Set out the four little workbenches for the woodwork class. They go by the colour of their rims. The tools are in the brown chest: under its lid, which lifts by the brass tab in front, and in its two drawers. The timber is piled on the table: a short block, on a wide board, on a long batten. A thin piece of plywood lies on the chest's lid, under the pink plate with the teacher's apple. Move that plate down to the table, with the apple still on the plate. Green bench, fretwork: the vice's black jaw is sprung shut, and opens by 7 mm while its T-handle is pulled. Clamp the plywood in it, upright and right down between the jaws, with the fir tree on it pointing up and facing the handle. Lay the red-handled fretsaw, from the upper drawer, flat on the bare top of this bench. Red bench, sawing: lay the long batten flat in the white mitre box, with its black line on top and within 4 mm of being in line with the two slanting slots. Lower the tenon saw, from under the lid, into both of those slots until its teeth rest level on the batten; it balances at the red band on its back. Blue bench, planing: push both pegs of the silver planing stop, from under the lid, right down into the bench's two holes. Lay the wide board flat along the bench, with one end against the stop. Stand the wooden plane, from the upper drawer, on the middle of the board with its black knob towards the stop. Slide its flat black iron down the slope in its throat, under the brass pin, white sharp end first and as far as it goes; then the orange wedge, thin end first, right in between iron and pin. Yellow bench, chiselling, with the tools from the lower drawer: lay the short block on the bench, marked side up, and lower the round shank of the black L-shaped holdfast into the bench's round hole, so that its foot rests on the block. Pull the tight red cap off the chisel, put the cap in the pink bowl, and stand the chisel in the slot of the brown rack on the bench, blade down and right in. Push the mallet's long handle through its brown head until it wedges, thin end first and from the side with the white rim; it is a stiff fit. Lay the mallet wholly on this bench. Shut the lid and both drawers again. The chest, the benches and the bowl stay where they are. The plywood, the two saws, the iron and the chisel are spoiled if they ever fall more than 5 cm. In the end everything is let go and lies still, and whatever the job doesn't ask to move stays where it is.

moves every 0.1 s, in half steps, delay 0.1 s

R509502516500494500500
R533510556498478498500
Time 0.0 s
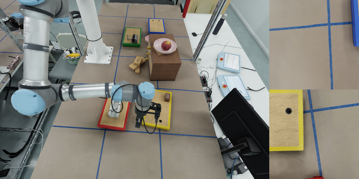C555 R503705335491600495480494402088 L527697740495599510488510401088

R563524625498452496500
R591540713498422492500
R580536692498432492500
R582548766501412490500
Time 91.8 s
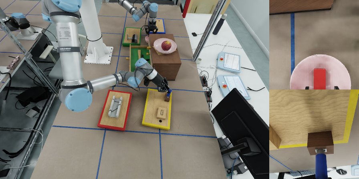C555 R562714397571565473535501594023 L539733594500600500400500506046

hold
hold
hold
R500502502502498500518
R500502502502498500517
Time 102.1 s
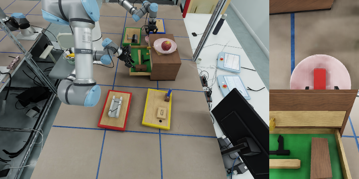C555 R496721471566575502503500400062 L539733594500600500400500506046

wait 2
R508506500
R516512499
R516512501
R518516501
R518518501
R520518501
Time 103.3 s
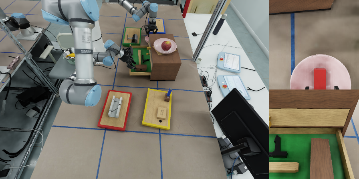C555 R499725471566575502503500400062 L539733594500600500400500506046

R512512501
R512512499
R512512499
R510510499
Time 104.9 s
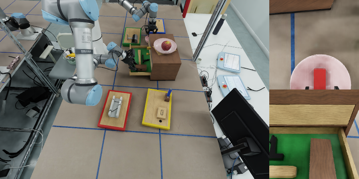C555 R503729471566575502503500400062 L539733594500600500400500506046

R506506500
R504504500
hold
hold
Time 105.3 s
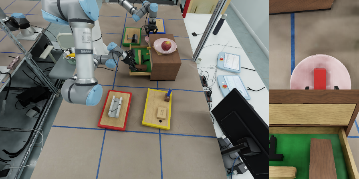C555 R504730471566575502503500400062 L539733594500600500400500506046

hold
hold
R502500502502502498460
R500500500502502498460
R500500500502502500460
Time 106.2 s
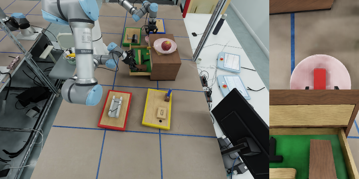C555 R505730471566575502502501400043 L539733594500600500400500506046

R498500500498498500460
hold
hold
hold
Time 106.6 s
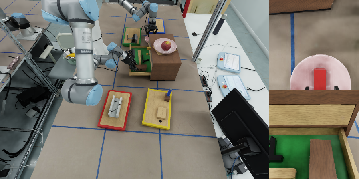C555 R504730471566575502502500400043 L539733594500600500400500506046

hold
R500492500
R500482500
R500470500
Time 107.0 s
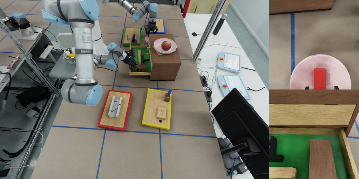C555 R504730471566575502503500400043 L539733594500600500400500506046

R502460502
R504464500
R504460500
R504456500
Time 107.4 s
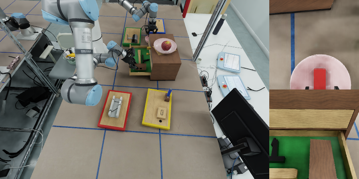C555 R504726471566575502503500400043 L539733594500600500400500506046

R504462500
R504462500
R504462498
R504470498
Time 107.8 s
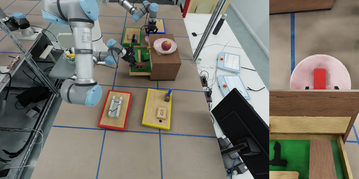C555 R504722471566575502503500400043 L539733594500600500400500506046

R504478498
R506486500
R506492500
R504494500
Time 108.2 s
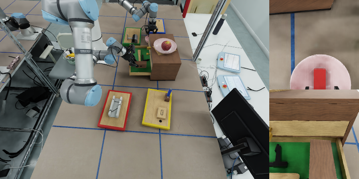C555 R504719471566575502503500400043 L539733594500600500400500506046

R504498500
hold
hold
hold
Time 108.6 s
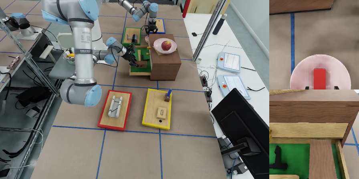C555 R504719471566575502503500400043 L539733594500600500400500506046

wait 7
R495484490
R486444463
R472390429
R461340402
R456316392
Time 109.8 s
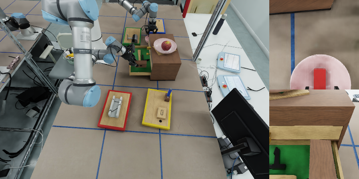C555 R503713467566575502503500400043 L539733594500600500400500506046

R461332406
R472376433
R482422461
R491458478
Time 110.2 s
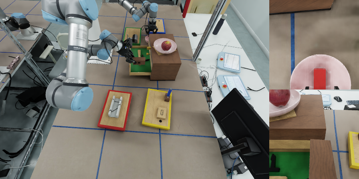C555 R498694456566575502503500400043 L539733594500600500400500506046

R495478490
R498490494
R500494496
hold
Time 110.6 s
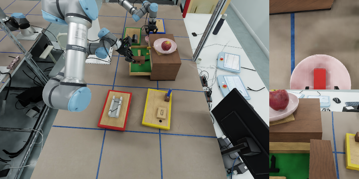C555 R497691454566575502503500400043 L539733594500600500400500506046

hold
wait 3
L489498475496500498500
L459490410482498495500
L415474324462494492500
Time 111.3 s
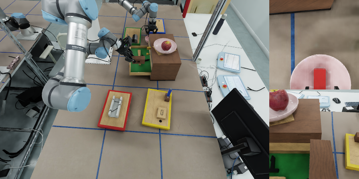C555 R497690454566575502503500400043 L539733594500600499400500506046

L362448245440492495500
L376452278446492497500
L345430258436490501500
L381442324452492505500
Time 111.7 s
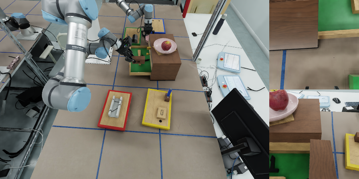C555 R498690454566575502503500400043 L527729570503598481400503503046

L367430325450492507500
L382434354456494508500
L410448393468496508500
L440464431478498505500
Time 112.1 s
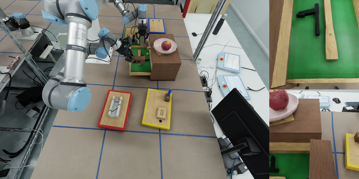C555 R498690454566575502503500400043 L512721549502592461400501499046

L466478462488498503500
L483488479494500502500
L491492488
L494496492
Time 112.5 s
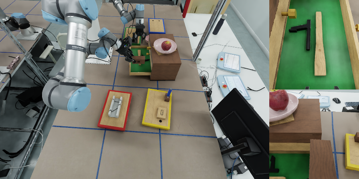C555 R498690454566575502503500400043 L507718543501589455400500498046

L496496494
L498498498
hold
hold
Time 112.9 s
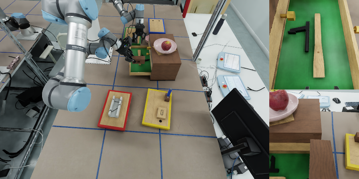C555 R498690454566575502503500400043 L506718542500589455400499498046

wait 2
L502508494
L501516488
L503524480
L501532474
L501528476
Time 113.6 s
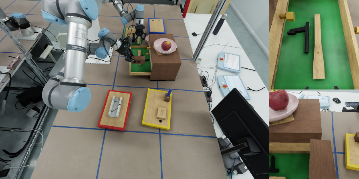C555 R498690454566575502503500400043 L506719541500589455400499499046

L501530476
L501530476
L501530478
L501530480
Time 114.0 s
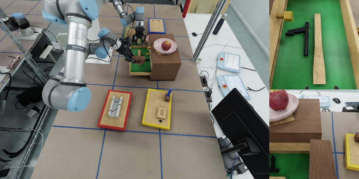C555 R498690454566575502503500400043 L506722538500589455400499499046

L501528482
L501528484
L501526486
L501522490
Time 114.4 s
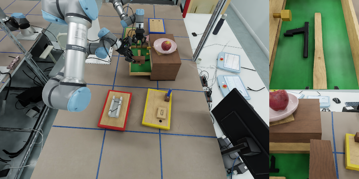C555 R498690454566575502503500400043 L506725536500589455400499499046

L499520490
L500518492
L500518492
L500516492
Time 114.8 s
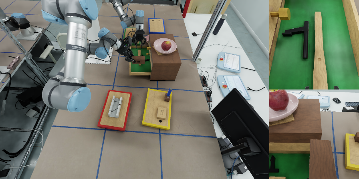C555 R498690454566575502503500400043 L506727534500589455400499499046

L500516494
L502516494
L502514494
L502514496
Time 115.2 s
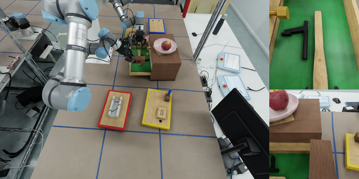C555 R498690454566575502503500400043 L506729534500589455400499499046

L500510496
L500510496
L500510498
L500510498
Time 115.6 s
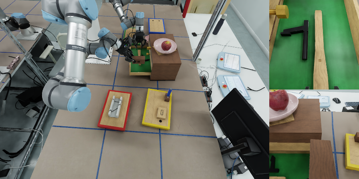C555 R498690454566575502503500400043 L507730533500589455400499499046

L500510498
L500510496
L500510496
L500510496
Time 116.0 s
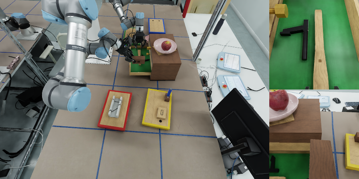C555 R498690454566575502503500400043 L506731533500589455400499499046

L500510496
L500510496
L500510496
L500510498
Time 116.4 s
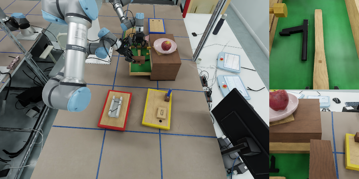C555 R498690454566575502503500400043 L506732532500589455400499499046

L500508498
L500506500
L500504500
hold
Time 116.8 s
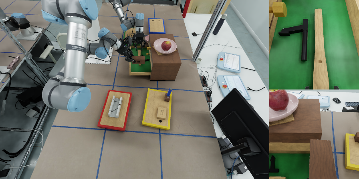C555 R498690454566575502503500400043 L506732532500589455400499499046

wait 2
L500502500500498498460
L500500500500500498460
L500500500500500498460
hold
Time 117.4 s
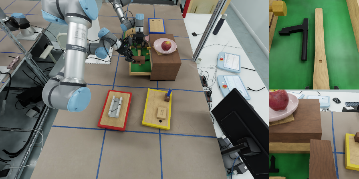C555 R498690454566575502503500400043 L506733532501589455400500498039

L500498502500500500468
L500498502500500500472
L500500502500500500472
L500500500500500500472
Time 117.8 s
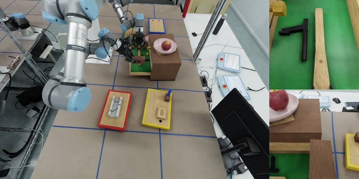C555 R498690454566575502503500400043 L506733532501589455400500498028

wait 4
L500490500
L500482500
L500470500
L502460500
L504464502
L504460502
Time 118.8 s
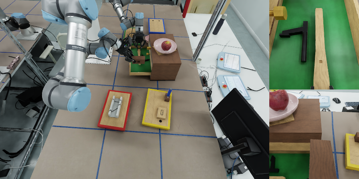C555 R498690454566575502503500400043 L506730532501589455400500498028

L502458502
L502464502
L502464502
L502466502
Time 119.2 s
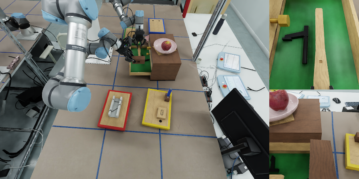C555 R498690454566575502503500400043 L506725532501589455400500498028

L502474502
L502480502
L502488502
L502492502
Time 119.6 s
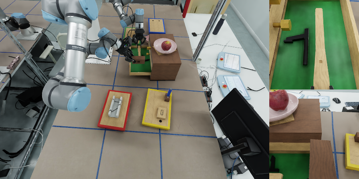C555 R498690454566575502503500400043 L506722532501589455400500498028

L502496502
L504498502
L502498502
hold
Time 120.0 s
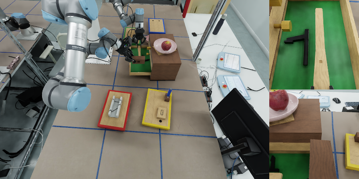C555 R498690454566575502503500400043 L506721532501589455400500498028

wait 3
L499482484
L495436452
L487372413
L478316385
L470290379
L471312399
